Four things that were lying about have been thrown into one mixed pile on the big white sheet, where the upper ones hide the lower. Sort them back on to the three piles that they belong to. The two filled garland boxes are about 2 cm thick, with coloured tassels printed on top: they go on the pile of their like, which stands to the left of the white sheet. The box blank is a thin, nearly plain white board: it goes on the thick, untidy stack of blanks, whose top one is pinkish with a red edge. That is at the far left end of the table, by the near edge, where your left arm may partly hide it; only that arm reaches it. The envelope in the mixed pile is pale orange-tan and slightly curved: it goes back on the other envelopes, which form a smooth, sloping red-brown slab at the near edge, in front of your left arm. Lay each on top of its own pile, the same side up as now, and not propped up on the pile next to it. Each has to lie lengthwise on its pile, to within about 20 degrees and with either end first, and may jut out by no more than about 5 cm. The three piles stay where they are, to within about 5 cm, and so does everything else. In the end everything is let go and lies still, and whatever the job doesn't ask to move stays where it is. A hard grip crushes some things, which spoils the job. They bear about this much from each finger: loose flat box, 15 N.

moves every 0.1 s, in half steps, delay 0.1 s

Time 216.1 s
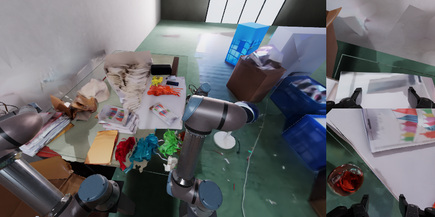C546 R563703456480593532451463579052 L228695397465589529504471596077

L474514536483498501500
L474514536483498501500
L474516536481498500500
L471516537480498502500
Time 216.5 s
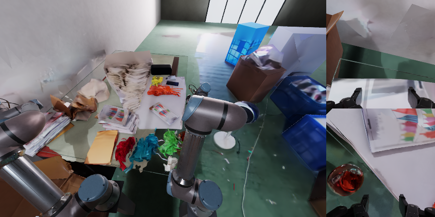C546 R563703456480593532451463579052 L224696401464591522503478598077

L471518539480498502500
L471518539480498502500
L473518538480498502500
L474516536483498501500
